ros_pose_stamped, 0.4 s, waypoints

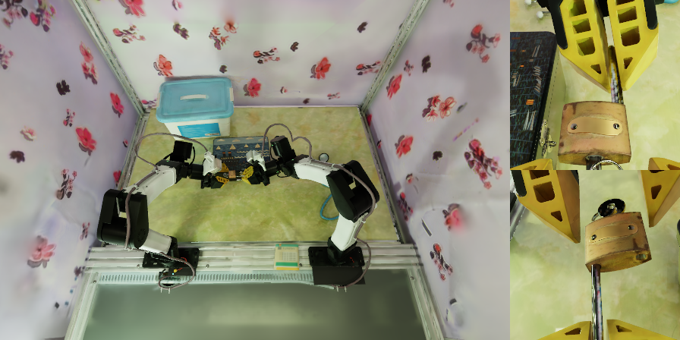R 269 33 136, -17 93 -34, 97 10 -21, 4. L 272 102 147, 8 -90 -42, -100 -7 -3, 39. Camera -165 -3 950, 50 -1 -87, -1 -100 0
right_pose: {position: {x: 0.2689, y: 0.0332, z: 0.1364}, orientation: {x: -0.592, y: -0.565, z: -0.317, w: 0.479}}
right_gripper: {position: 0.0035}
left_pose: {position: {x: 0.2722, y: 0.1019, z: 0.1470}, orientation: {x: 0.612, y: -0.579, z: 0.403, w: 0.357}}
left_gripper: {position: 0.0394}

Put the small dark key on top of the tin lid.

right_gripper: {position: 0.0000}
left_pose: {position: {x: 0.2712, y: 0.1039, z: 0.1520}, orientation: {x: 0.614, y: -0.578, z: 0.402, w: 0.357}}
left_gripper: {position: 0.0390}
